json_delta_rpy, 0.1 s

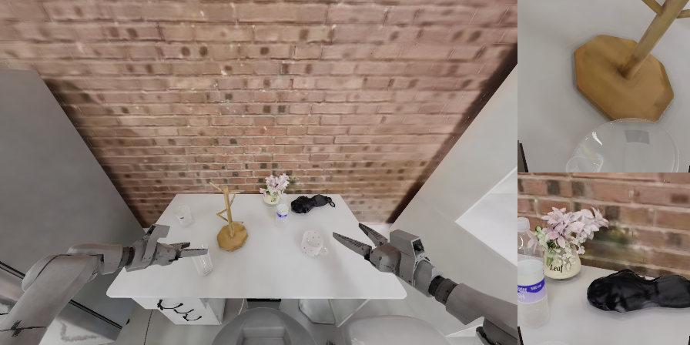R 402 -330 220, 88 29 -37, 31 -95 0, 119. L 410 299 95, 49 -54 -68, -44 -83 35, 120. Base. Camera 51 26 721, 84 -1 -54, -1 -100 0

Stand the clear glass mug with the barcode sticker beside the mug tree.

{"left": {"position": {"x": -0.9, "y": -0.8, "z": -1.1}, "rotation": {"roll": -1.4, "pitch": 1.2, "yaw": 0.9}, "grip": 0.95}}
